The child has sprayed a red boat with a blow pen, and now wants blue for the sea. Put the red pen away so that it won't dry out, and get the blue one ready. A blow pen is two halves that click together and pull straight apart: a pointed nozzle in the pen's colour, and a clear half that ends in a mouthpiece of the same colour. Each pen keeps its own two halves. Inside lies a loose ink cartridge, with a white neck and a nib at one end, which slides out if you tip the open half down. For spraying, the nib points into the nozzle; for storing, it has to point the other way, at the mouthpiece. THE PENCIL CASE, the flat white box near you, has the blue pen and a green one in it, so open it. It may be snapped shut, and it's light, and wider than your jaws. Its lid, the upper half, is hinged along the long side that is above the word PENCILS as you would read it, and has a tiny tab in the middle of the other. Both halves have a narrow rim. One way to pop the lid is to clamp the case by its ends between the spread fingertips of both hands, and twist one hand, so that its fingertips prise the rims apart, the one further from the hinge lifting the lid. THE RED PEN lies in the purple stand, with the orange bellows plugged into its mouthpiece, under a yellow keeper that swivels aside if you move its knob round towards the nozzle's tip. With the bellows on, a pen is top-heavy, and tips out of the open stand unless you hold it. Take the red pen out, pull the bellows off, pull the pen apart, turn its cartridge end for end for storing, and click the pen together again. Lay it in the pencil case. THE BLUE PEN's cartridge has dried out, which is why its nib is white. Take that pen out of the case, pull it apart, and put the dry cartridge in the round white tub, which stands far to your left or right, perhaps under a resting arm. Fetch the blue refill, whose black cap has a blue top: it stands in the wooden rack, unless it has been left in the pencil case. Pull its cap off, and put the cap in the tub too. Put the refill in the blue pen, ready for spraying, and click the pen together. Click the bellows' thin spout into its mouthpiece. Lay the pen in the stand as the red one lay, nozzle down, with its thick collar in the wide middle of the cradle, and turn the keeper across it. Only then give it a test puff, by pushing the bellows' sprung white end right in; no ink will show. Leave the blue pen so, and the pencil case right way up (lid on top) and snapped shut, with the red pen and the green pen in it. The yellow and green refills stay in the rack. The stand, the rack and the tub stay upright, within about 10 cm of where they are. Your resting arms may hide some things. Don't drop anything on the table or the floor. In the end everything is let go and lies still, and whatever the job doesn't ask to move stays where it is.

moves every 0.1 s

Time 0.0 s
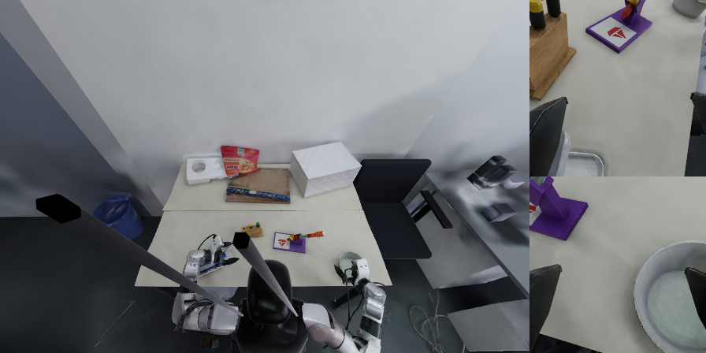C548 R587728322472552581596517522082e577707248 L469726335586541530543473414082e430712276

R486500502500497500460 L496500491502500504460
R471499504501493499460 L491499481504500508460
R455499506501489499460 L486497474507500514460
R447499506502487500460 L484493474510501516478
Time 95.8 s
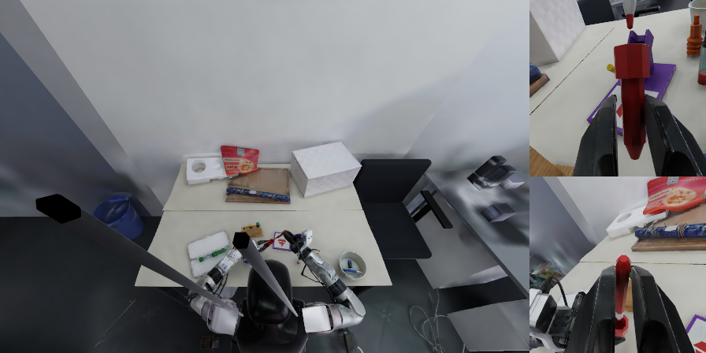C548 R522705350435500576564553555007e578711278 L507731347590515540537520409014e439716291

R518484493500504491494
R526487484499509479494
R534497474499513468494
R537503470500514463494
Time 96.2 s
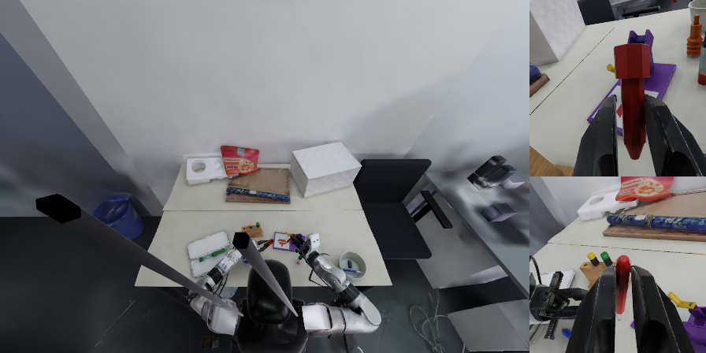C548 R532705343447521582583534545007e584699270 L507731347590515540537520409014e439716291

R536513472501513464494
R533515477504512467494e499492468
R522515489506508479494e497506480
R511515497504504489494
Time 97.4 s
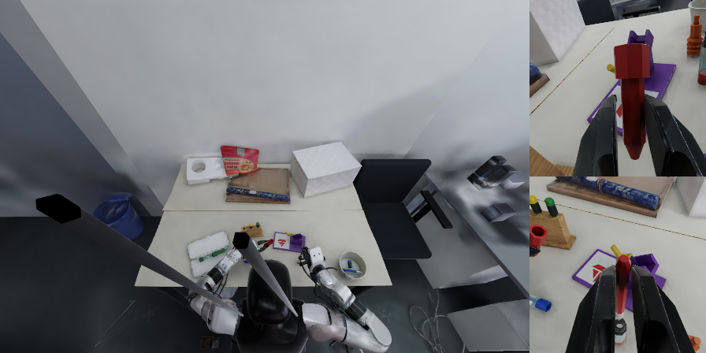C548 R542713335467535588594502534007e585695259 L507731347590515540537520409014e439716291

hold
hold
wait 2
R500502500
R500503500
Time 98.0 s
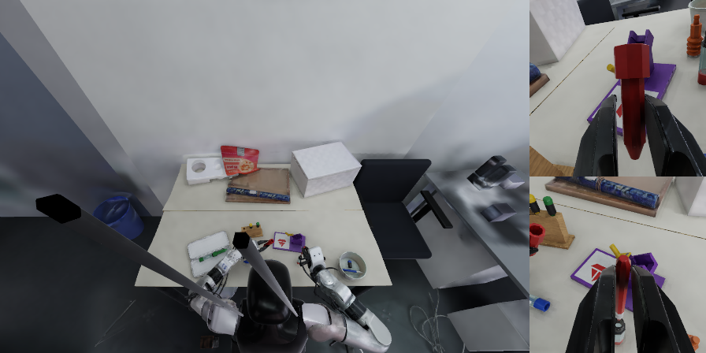C548 R543714335468535588594502534007e585695259 L507731347590515540537520409014e439716291

R500504500
R500505500500501501494
R500507500
R500508500
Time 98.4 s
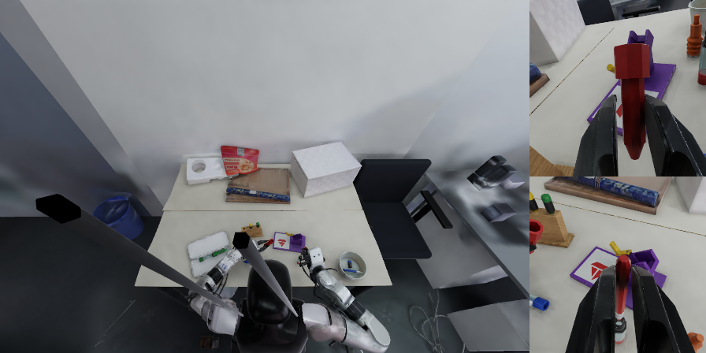C548 R543715335468535588594503533007e584696258 L507731347590515540537520409014e439716291

R500509500
R499509499
R499518499
R499527500
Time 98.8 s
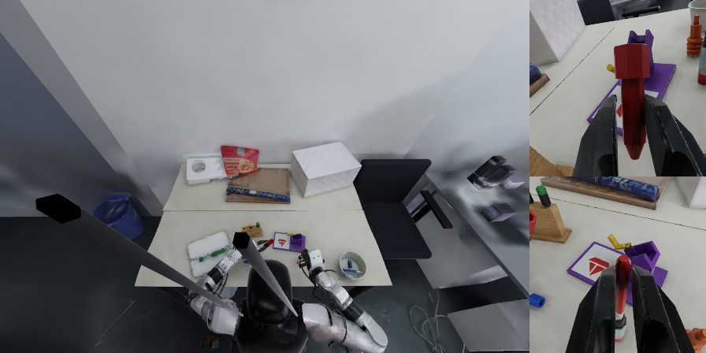C548 R543720335469535588595503532007e583700257 L507731347590515540537520409014e439716291

R499534500e493518497
R498537499e492517497
R498525498
R497511498
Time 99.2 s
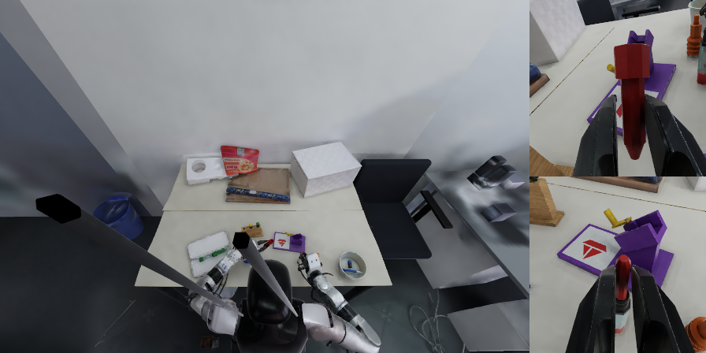C548 R543731335469535588595503532007e581705256 L507731347590515540537520409014e439716291

R497501498
R497499499
R497499499
R498499499
R498499499
R498499500
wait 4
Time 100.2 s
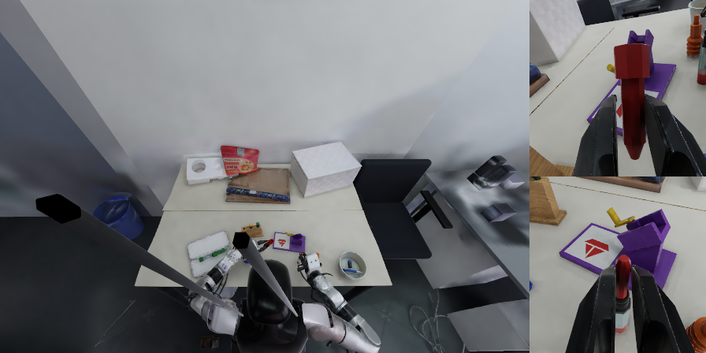C548 R543731335468535588594503533007e581705256 L507731347590515540537520409014e439716291

R500500500500499500530
R500500500500500500530
R500500500500500500521
hold
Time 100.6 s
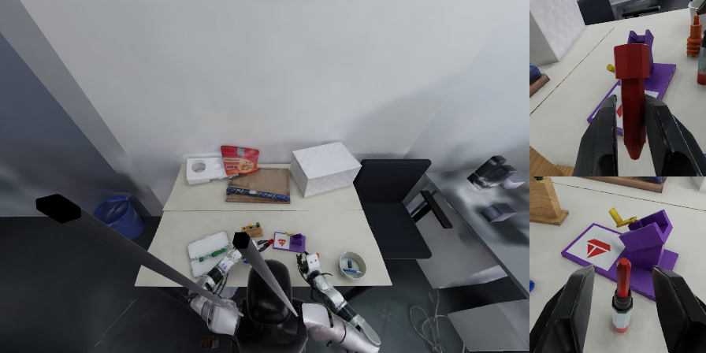C548 R542731335467535588594503534035e580706256 L507731347590515540537520409014e439716291

hold
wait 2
R500513500510500503500
R500527500519500506500
R500539499525500507500
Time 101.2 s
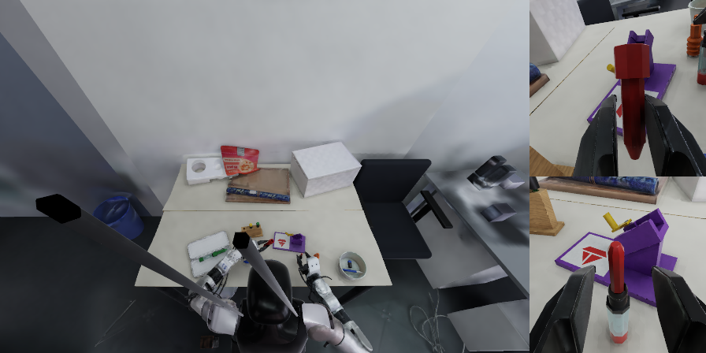C548 R543736336469519593595505531035e574713253 L507731347590515540537520409014e439716291

R497542497526498505500
R495528496517497502500
R497516493506497499500
R497504494500497499500
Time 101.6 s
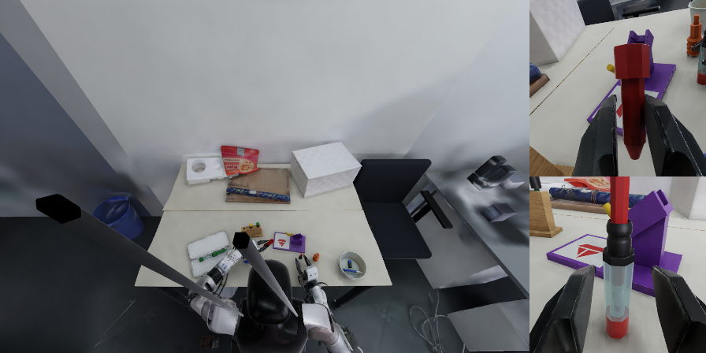C548 R543744336467500595595501533035e564723254 L507731347590515540537520409014e439716291

R497502497
R497502498
R497502498
R498502498
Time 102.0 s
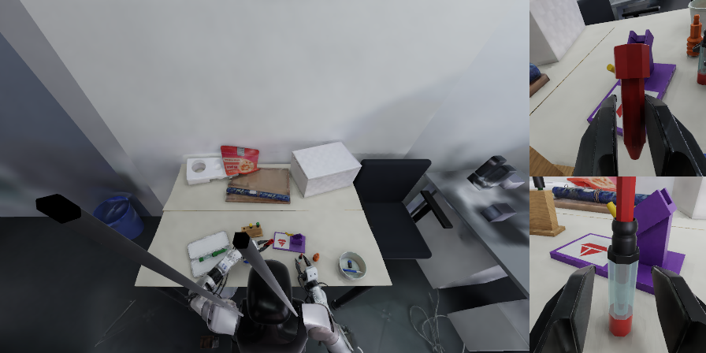C548 R543744335467501594594501533035e564723254 L507731347590515540537520409014e439716291

hold
hold
hold
hold
R500500500500500500465 L495498504494501510490
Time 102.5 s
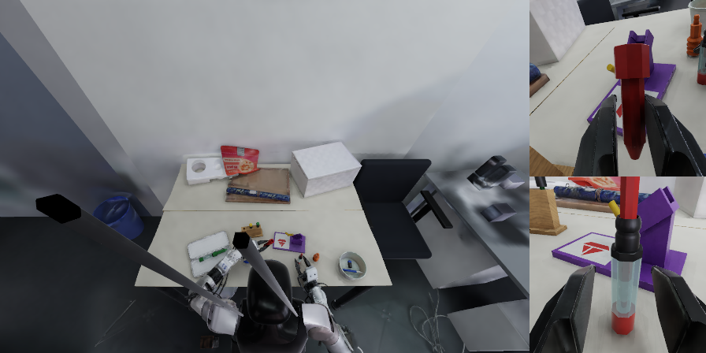C548 R542744335466501594594502534028e564723254 L507731347590517540537521409014e439714292

R500500501500500500465 L490496507487503520490
R500500501500500500480 L485496508478504531490
R500501501500500500484 L482500506471505538490
R500491501500500500484 L477503506468504542490
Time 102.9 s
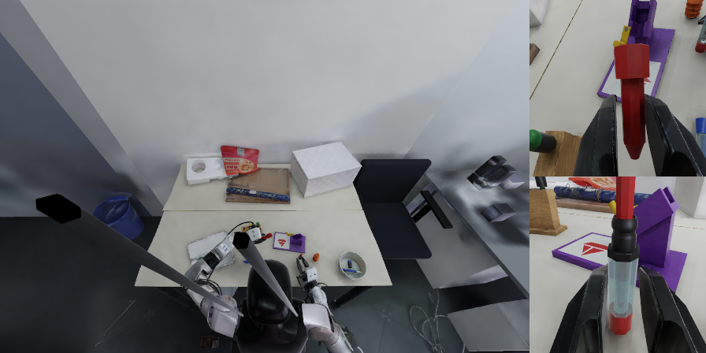C548 R542744335466501594594502534017e564722253 L503725351578556527522515404014e438699303

R501481501500500500484 L472506506466502543490
R489471497505502487490 L470508508470499539490
R478467494510503475490 L470508508474498536490
R466465496515503459490 L475508507484497523490
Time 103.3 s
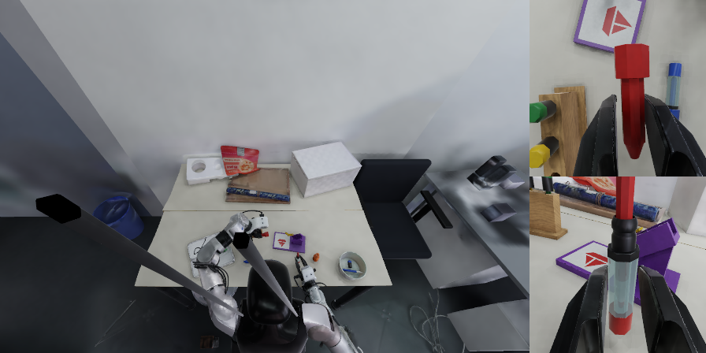C548 R538736334468503595593483532017e567720252 L497725352547588500514493401014e450684315

R462463501517504450490 L480507506493495512490
R466466516520506443490 L488504503498496503490
R473468529521507440490 L495501503
R483478545521508441490e483521558 L495501503
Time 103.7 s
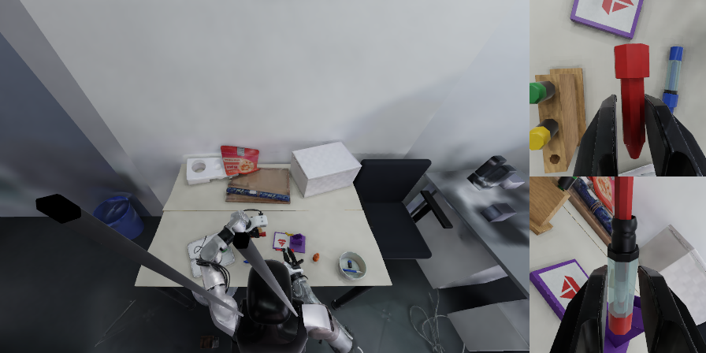C548 R524725341473501596561423518017e565723262 L494726353542591498517490402014e452683316

R489486554519509443490e482512565 L496501503
R496496558516509450490 L497500502
R500499558514508456490 L498500502
R503502536508505474490
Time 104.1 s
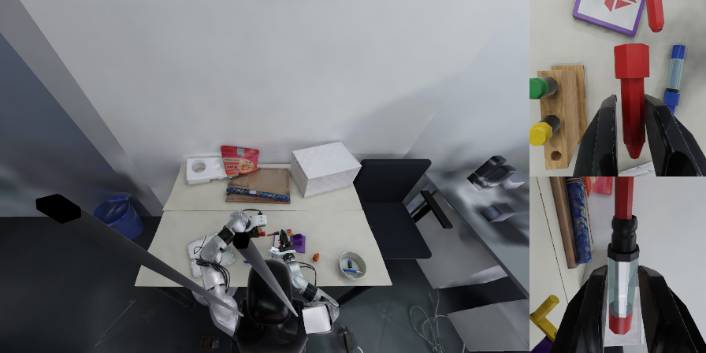C548 R521723359479498598513401500017e560725282 L493726353541591498518490402014e452683316

R503501516504503488490
R501497503502501498490
R500493502503500499490
R499492502503500500490
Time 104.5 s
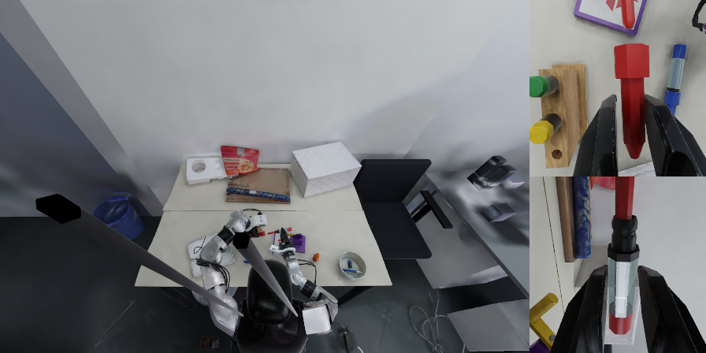C548 R522725362480499598503400500017e560724285 L493726353541591498518490402014e452683316

R499492502503500500490
R500492502503501500490
R500494502
R501496501
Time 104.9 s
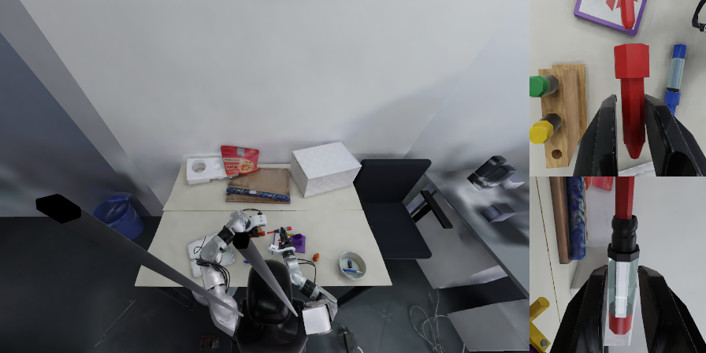C548 R521723363480497598503400498017e559725285 L493726353541591498518490402014e452683316

R501498501
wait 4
R498500499
R497500498
R490500497
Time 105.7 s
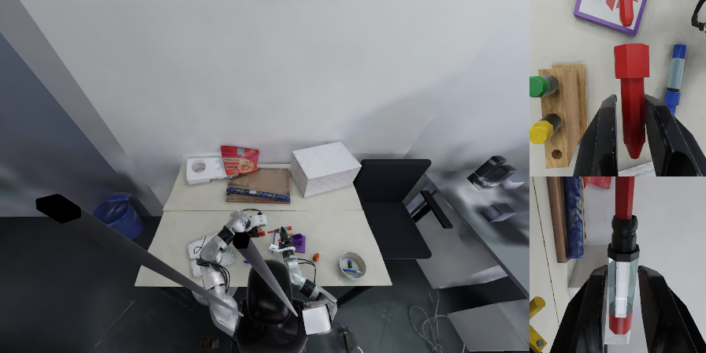C548 R521723363481496598503400497017e559725285 L493726353541591498518490402014e452683316

R482501496
R480501496
R480502495
R481502495
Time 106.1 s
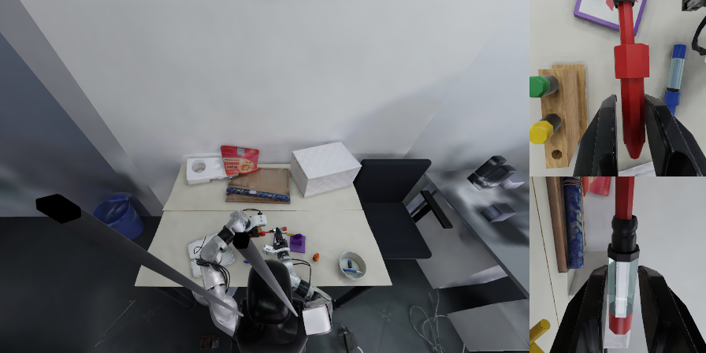C548 R516722362481496598503400496017e555726286 L493726353541591498518490402014e452683316

R482502495
R487503497
R494502498
R496501498
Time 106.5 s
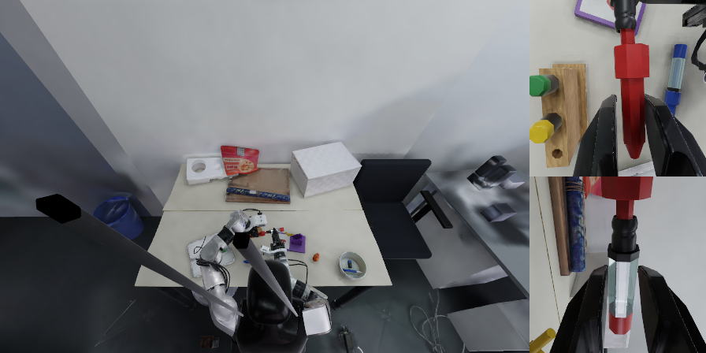C548 R512723361482496598503400497017e552727287 L493726354541591498518490402014e452683316

R497501498
R497501499
R497501499
R497501499
R498500499
hold
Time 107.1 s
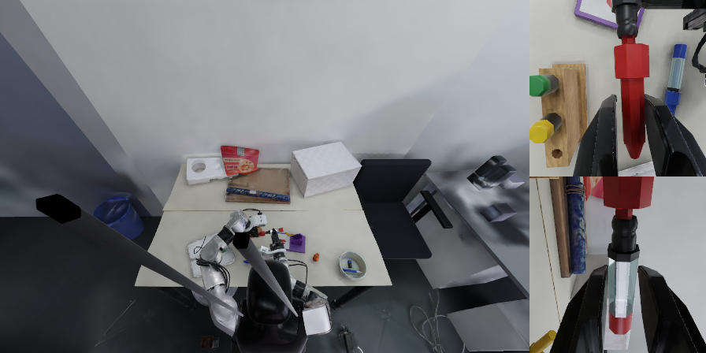C548 R511723361481497598502400497017e552727287 L493726353541591498518490402014e452683316

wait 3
R499500499
R498500498
R497499498
R497500498
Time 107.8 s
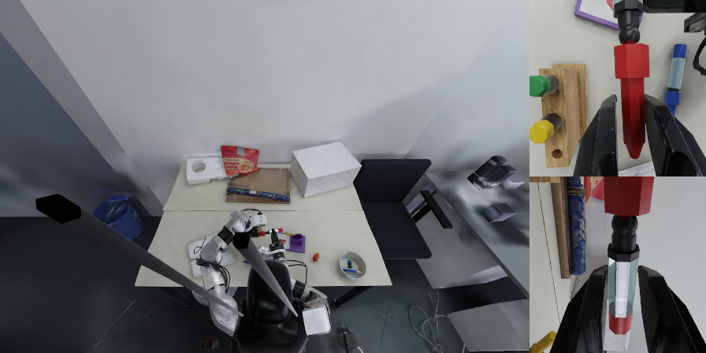C548 R511723360481497598502400497017e551727287 L493726353541591498518490402014e452683316

R496500499
R496500499
R496500499
R497501499
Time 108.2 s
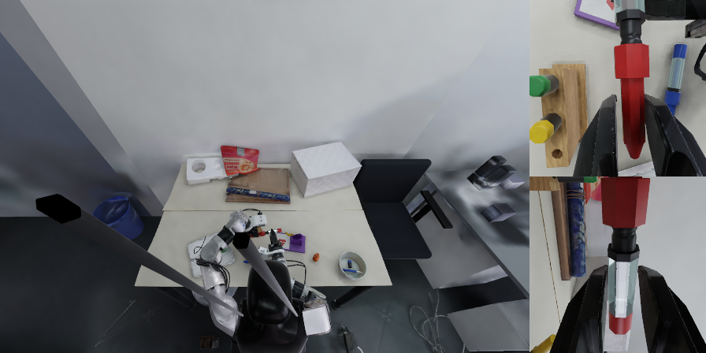C548 R509723360481496598503400497017e550727287 L493726353541591498518490402014e452683316

R498501500
hold
hold
hold
R494501499
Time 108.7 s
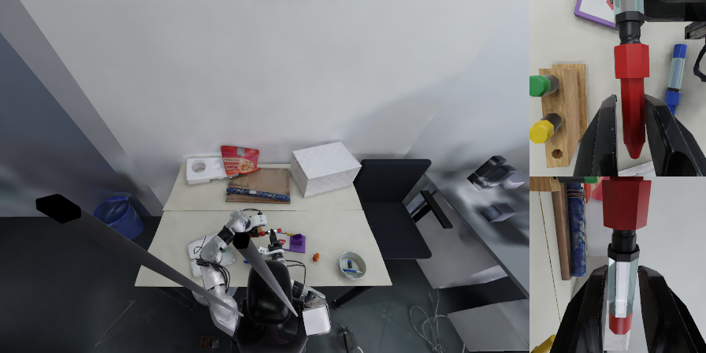C548 R509723360481497598503400497017e550727287 L493726353541591498518490402014e452683316

R489500498
R487500497
R486500497
R487500497
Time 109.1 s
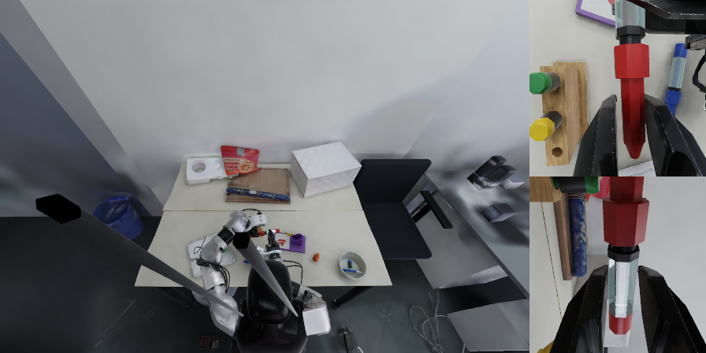C548 R506723359484497599502400497017e547727288 L492726354541591498519490402014e452683316

R490500497
R494499498
R494499498
R494499498
R494500498
R494500498
R495499499
R496499499
R500499500500498501520
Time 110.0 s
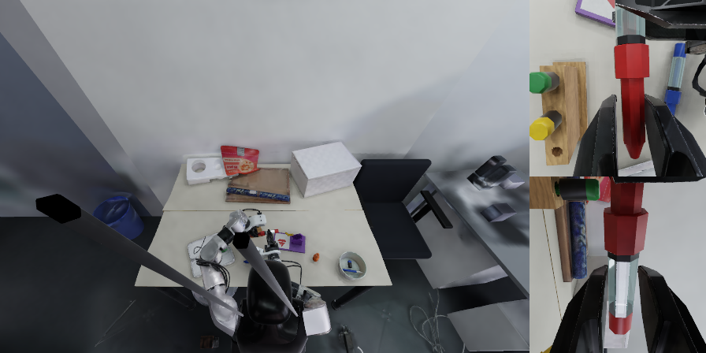C548 R505723359482497598502400497019e546728288 L492726354541591498519490402014e452683316

R504499501500498501520
R511500494500499501516
R525504491499504500500
R539504481499505500500
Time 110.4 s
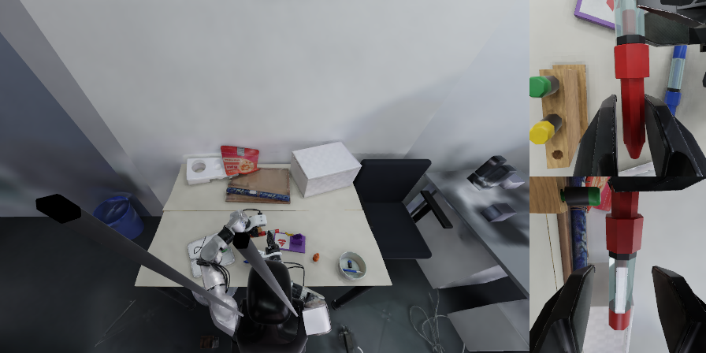C548 R506723356478497597503400497036e551727285 L493726354541591498518490402014e452683315

R550502473500504500500
R558500480501503500500 L484505494500498501490
R557496490501503502500 L469509488501497501490
R547496475498503513500 L455514479501497500490
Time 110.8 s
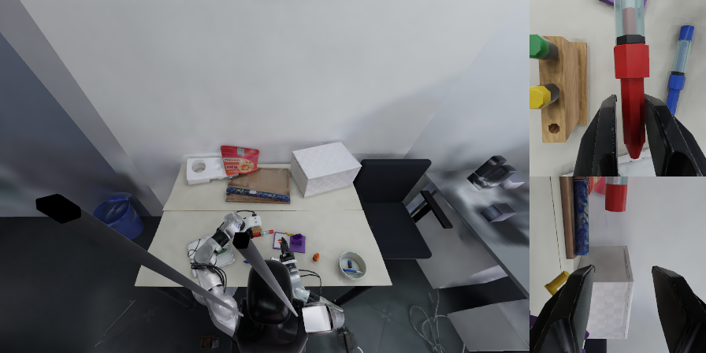C548 R523724348478497598503400497036e565724273 L484728352540592501523491403014e446683312

R539498453495503523500 L450517474501497500490
R538499437494503534500 L445518472503497500490
R541499434494503540500 L443518471503498499490
R544503443492503546500 L441518471504498499490
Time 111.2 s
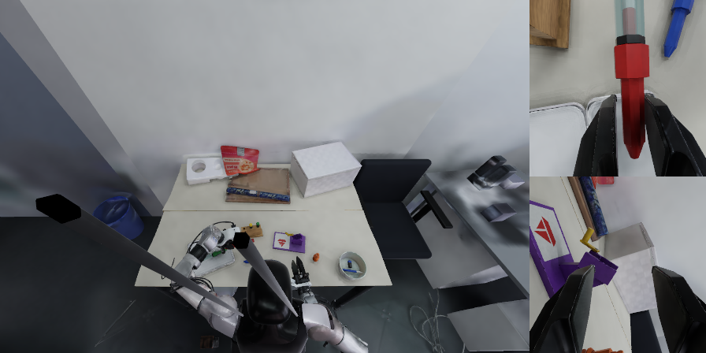C548 R536727325481498598541409506036e574712252 L460736342537593506531493405014e431684297

R546507454491503550500 L440518473504497498490
R549515475490504552500 L442516475504497498490
R553524488488505552500e506490504 L444515477504497498490
R553530508488505548500e501511513 L449513481504496499490
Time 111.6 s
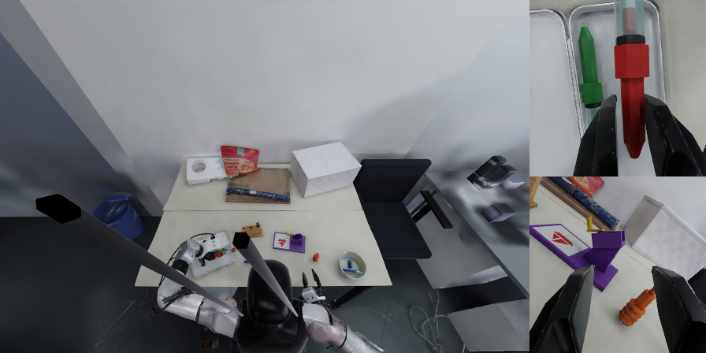C548 R548730316481495598583446513036e579701248 L442741334538592510534496406014e425682285

R551533519488504544500 L454513482503496500490
R546534528488504537500 L471508489502497500490
R545535530488505531500 L484503493
R534527517490505517500 L494501495
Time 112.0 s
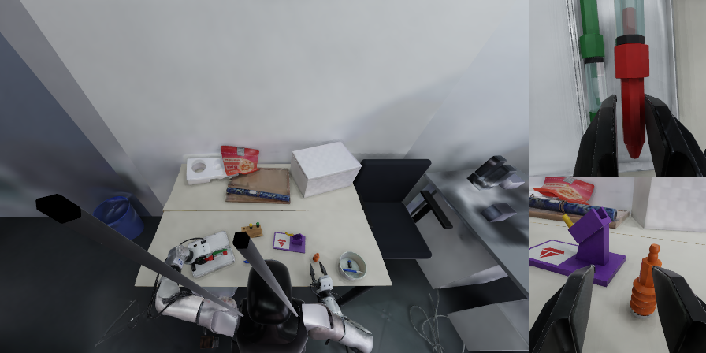C548 R559739327481495598598496519036e578710258 L432744331538591514536500407014e424683283

R526519503492506505500 L495502494
R515512496494503498500 L495503494497498500490
R512509497495502497500 L495503494497498500490
R512508497496502497500 L496502496
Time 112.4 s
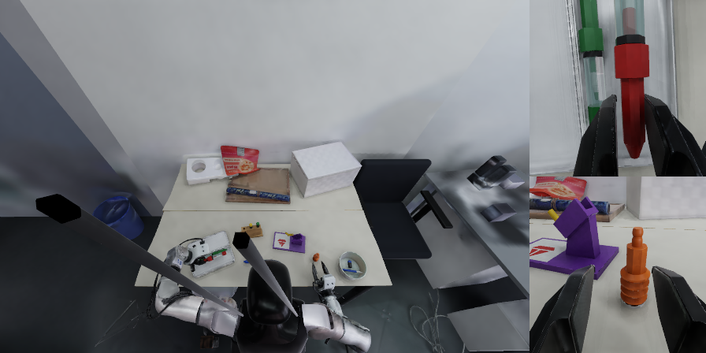C548 R562742328484497599599504516036e577712260 L431744330538592514537499407014e424683283

R511507498496503497500 L498502497
R509505498497502497500 L499501498
R506504499498501498500
R503501500
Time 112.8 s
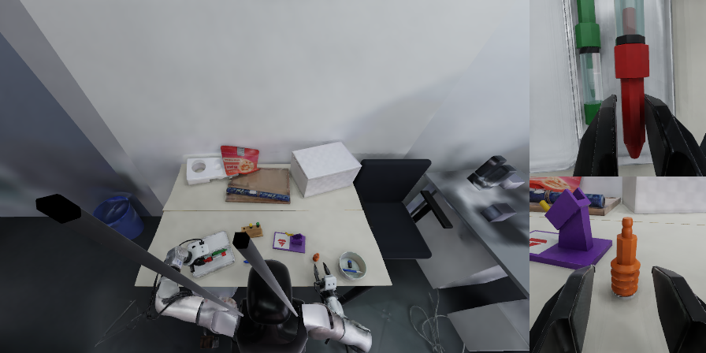C548 R565743328486500599599502514036e578711259 L430744329538592513537498407014e424683283

R503501500
hold
hold
hold
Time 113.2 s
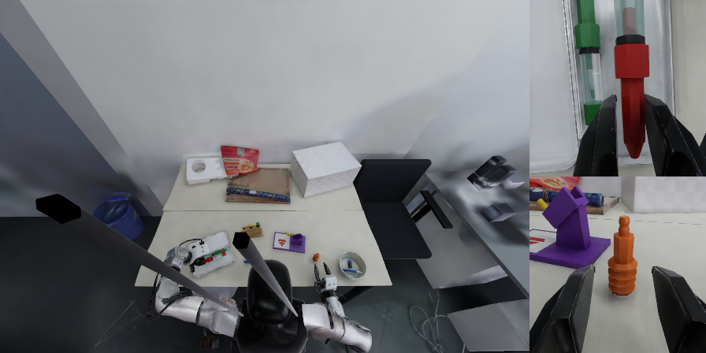C548 R565744328486500599599502514036e578711260 L431744329538592513537498407014e424683283

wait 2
R499500511 L497509499501498499490
R498499521 L495519498502497498490
R497500524 L495520500502497498490
R497501519 L498515502
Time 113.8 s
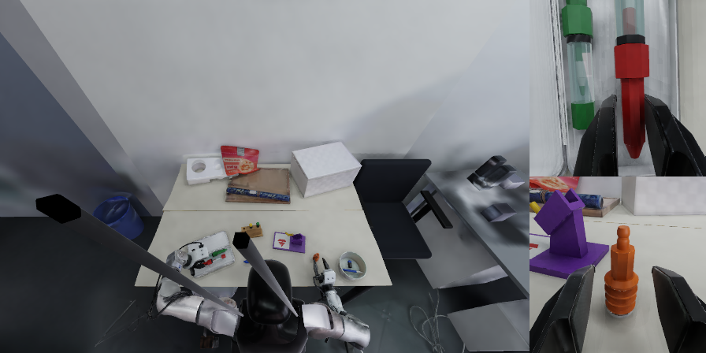C548 R565743334485500599599501515036e578712263 L430750328540591514539497408014e424686283

R497501517 L499512503
R497501517 L499512502
R497501512 L499509501
R499501506 L498505500
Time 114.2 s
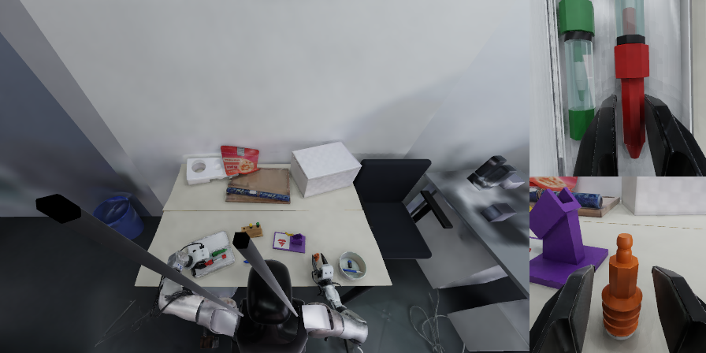C548 R564744338485501599599501515036e577713266 L430753329540590515540498408014e424688284

R499500502 L498502500
R499498502 L499502500
R498498502 L499502500
R498498502 L500502500
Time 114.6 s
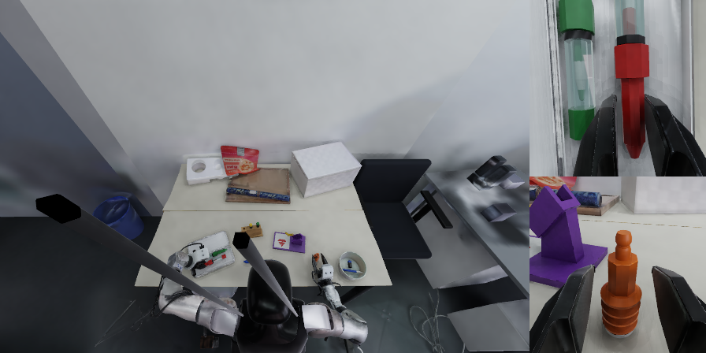C548 R564744338486501599599501514036e577713266 L430753329540590515540498408014e424688284

R498498502
R498498501
hold
hold
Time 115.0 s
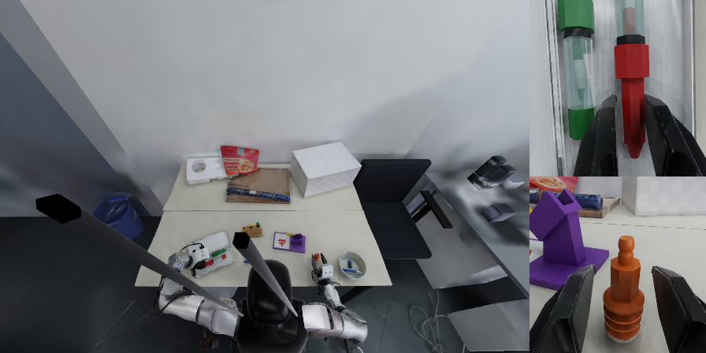C548 R564744339485501599599502515036e577713266 L430754329540591515540498408014e424688284

hold
hold
R500500501500500500464 L500500500500500500514
R500501501500500500464 L500500500500500500506
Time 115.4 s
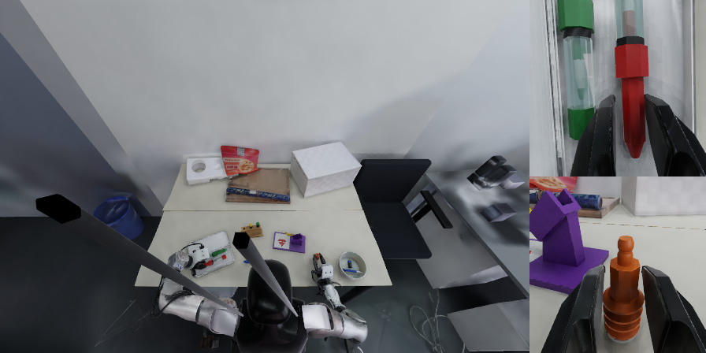C548 R564743339486500599599502514019e577713266 L430754329540591515540498408019e424688284

R500500501500500500479 L500489500
R500501500499500499485 L500477500
R501492500499500499485 L501469500
R500482500499500499485 L503467502
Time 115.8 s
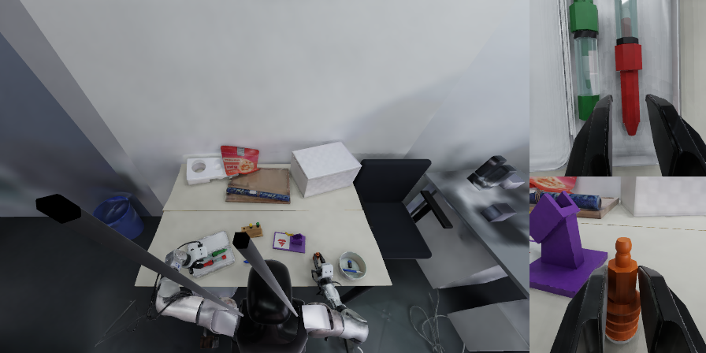C548 R564743339486501599599502514017e578713266 L428748328538591515540498408020e424684283

R499484500 L520479503500503498500
R497491500 L536491503500507499500
R499497500 L553499504500512500500
L560501504500514502500
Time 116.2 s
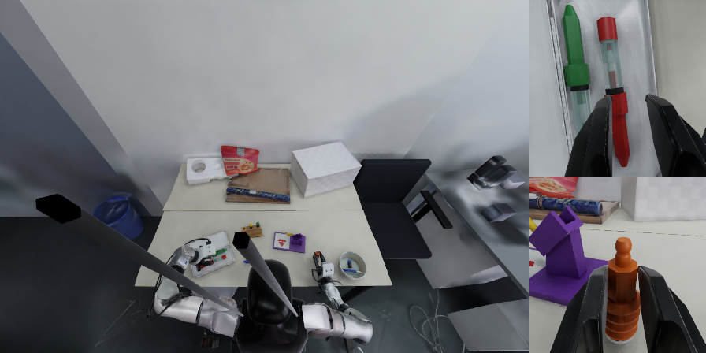C548 R564739339486501599599502514017e580709266 L441743330540591511532498405020e424682283

L566501505500515502500
L570502504500517502500
L569502504500517503500
L565501504500515504500
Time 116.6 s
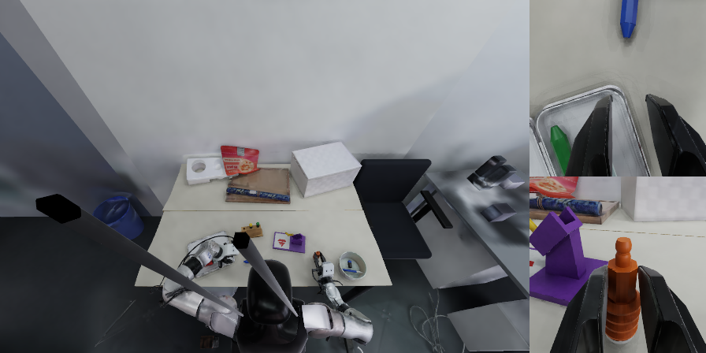C548 R564739339486501599599502514017e580709266 L463744331541591503514497401020e427686290

L554501503500512503500
L545501502500510503500
L524501501501506502500
L510499501501503502500e506507506
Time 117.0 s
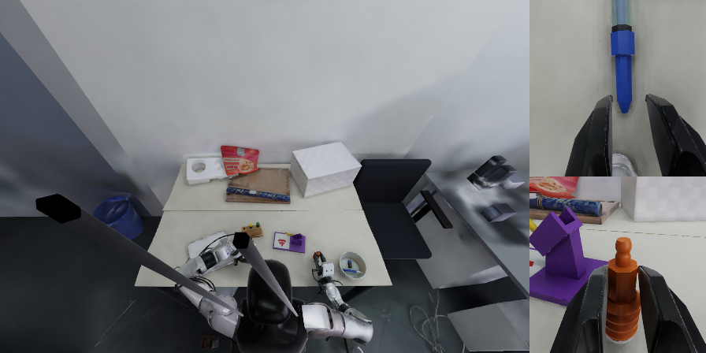C548 R564739339486501599599501514017e580709266 L480745332539592497501497400020e433691301

L501498502e501504500
L503496502
L503495502
L504496502
